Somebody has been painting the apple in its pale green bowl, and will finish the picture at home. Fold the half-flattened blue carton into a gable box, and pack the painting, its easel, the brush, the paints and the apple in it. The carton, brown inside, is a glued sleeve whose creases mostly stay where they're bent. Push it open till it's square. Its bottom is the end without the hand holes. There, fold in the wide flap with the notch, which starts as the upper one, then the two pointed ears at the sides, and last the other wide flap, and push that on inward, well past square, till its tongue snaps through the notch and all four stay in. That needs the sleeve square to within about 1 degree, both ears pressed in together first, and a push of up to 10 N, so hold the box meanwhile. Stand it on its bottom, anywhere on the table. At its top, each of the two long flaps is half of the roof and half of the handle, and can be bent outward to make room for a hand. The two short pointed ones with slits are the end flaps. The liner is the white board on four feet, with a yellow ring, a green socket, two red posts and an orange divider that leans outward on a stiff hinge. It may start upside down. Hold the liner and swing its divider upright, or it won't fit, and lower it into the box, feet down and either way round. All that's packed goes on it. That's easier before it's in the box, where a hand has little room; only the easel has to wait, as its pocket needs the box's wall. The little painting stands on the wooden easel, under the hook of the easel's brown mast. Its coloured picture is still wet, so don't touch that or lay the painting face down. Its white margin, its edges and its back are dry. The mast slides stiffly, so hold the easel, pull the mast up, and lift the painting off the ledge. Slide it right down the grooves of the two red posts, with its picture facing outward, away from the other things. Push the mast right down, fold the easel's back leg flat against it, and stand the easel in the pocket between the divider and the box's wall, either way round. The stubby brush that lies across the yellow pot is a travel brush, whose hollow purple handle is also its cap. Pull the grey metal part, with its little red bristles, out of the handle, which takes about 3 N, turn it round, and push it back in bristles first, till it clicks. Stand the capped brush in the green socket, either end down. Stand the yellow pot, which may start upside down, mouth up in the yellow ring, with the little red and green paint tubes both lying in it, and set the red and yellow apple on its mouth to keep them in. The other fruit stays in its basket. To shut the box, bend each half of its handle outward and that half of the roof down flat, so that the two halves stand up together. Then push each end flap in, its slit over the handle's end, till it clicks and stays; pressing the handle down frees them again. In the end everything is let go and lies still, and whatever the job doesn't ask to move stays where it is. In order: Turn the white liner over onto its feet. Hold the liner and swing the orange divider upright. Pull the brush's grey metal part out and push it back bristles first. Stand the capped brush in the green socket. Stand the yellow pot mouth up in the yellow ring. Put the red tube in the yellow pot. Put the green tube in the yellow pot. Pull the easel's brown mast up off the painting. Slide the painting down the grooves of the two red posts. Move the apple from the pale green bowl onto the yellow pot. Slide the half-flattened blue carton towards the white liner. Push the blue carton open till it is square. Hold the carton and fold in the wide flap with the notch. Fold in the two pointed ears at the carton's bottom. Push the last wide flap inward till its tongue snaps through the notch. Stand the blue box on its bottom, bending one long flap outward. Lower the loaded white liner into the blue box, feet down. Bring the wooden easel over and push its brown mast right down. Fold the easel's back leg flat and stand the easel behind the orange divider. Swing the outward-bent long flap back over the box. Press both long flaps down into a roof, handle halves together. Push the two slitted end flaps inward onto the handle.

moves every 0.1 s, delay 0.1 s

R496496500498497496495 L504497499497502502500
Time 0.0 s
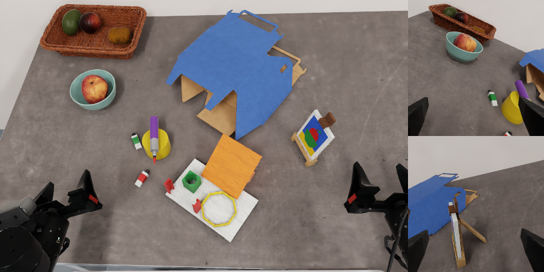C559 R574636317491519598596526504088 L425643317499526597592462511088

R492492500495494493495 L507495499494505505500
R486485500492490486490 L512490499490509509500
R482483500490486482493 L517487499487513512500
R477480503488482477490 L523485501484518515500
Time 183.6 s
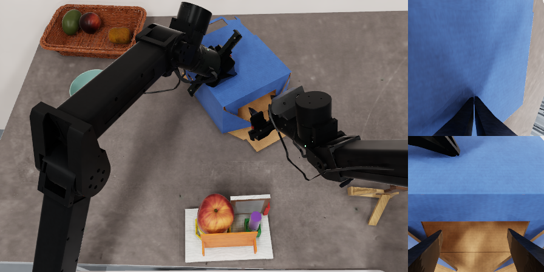C559 R526654370455546577587500550061 L511645382559573533565432534000

R493506512 L497515493495500503500
R493505512 L497515493495500503500
R493504512 L497515494495500504500
R493503512 L497516493495500503500
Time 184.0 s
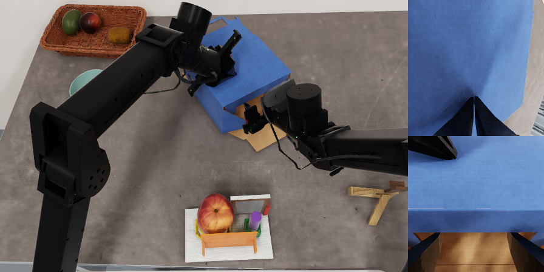C559 R523657373456548576587500550061 L511645382559574533565432534000

R492503513 L497516493496500503500
R492503514 L497515494496500503500
R494500510 L497515494495500504500
R497498505 L497516493495500504500
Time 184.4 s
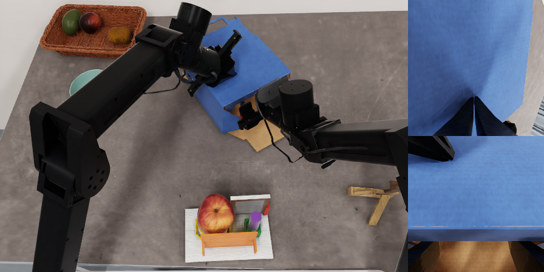C559 R521659377456548576586500550061 L511645382559573533565432534000

R498497503 L497515493496500503500
R498497503 L497515494496500503500
R506499490 L497515494495500503500
R513501478 L497515493495500504500
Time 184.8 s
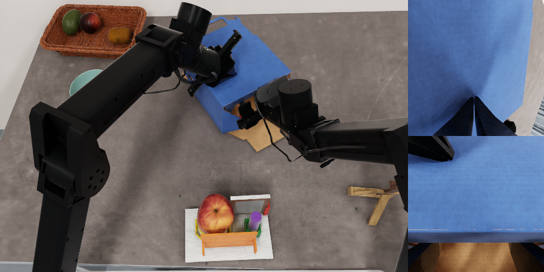C559 R522659376456548576587500550061 L511645382559573533565432534000

R516503472 L497515493495500503500
R512502482 L497516494495500503500
R509502485 L497515494496500503500
R509502485 L497515493496500503500
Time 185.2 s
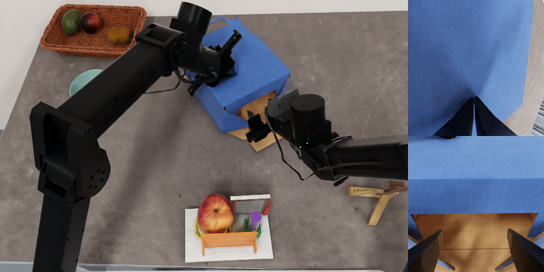C559 R527659368457547577587500549061 L511645382559573533565432534000

R509503485 L497515494495500503500
R507502487 L497515494495500504500
R505502489 L497515493495500504500
R505502491 L497515493496500503500
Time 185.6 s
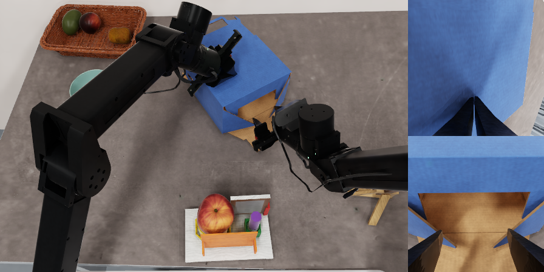C559 R529660363456547577587501549061 L511645382559574533565432534000

R505502493 L497516494496500503500
R504501493 L497515494495500503500
R504501492 L497515493495500504500
R504502493 L497515493495500503500
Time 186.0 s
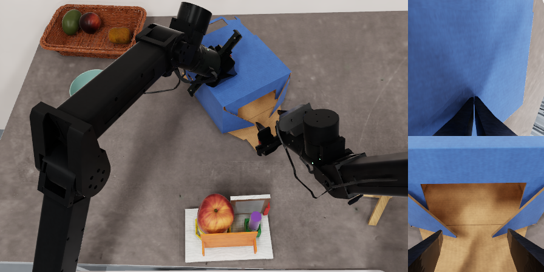C559 R531660360456547577587501549061 L511645382559573533565432534000

R502502495 L497516493496500503500
R501501498 L497515494496500503500
L497515494495500504500
L497515493495500504500
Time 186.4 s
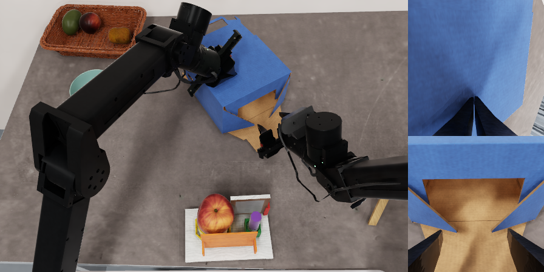C559 R532660359456547577587501549061 L511645382559573533565432534000

L497516493496500503500
L497516494496500503500
L497515493495500503500
L497515493495500504500
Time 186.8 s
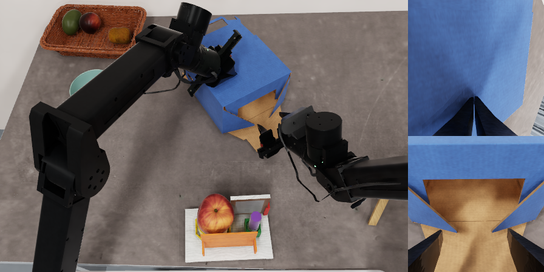C559 R532660359456547577587501549061 L511645382559573534565432534000

L497515493495500504500
L497516493495500503500
L497516494495500503500
L497515494495500503500
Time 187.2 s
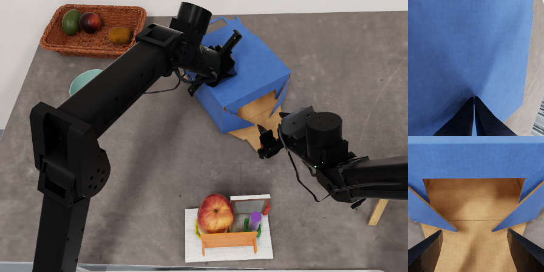C559 R532661359456547577587501549061 L511645382559573533565432534000

L497515493495500503500
L497515493496500503500
L497515493496500503500
L497515494495500504500
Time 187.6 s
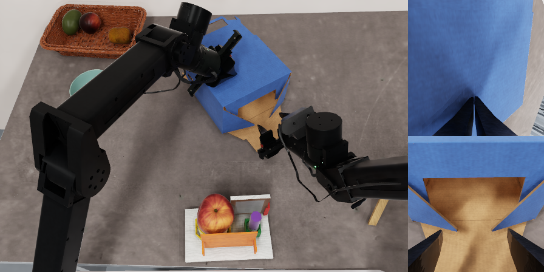C559 R532661359456547577587501549061 L511645382559573534565432534000

L497516493495500504500
L496516493495500503500
L497515494496500503500
L497515493495500503500
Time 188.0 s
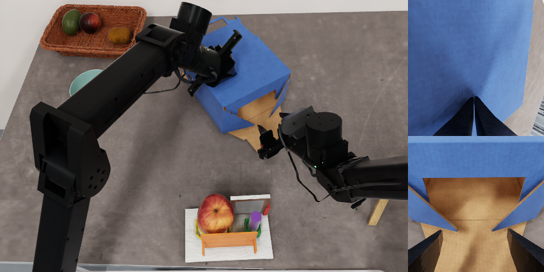C559 R532661359456547577587501549061 L511645382559573534565432534000

L497515493495500504500
R498504503499500499523 L497515493495500504500
R496508507498500498522 L496516493495500503500
R495511509497500498518 L496516493496500503500
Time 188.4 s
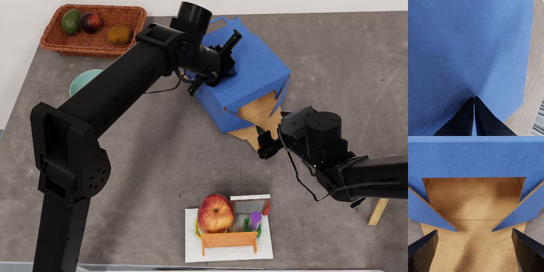C559 R531662360456548576587501549082 L511645382559573533565432534000

R495512509496500498507 L497515493496500503500
R492510513497500499500 L497515493495500504500
R489508517 L497516493495500504500
R489504518 L496516493495500504500
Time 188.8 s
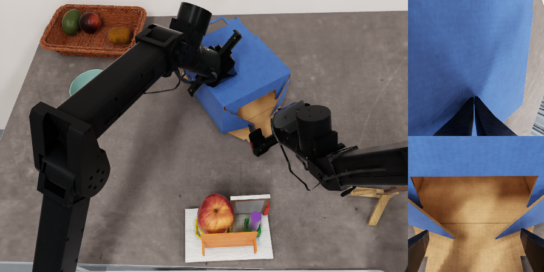C559 R528665365456551574586501550087 L511645382559573534565432534000

R490502517 L496516494495500503500
R490500517 L497515493495500503500
R490499518 L497515493495500503500
R493499512 L497515493495500504500
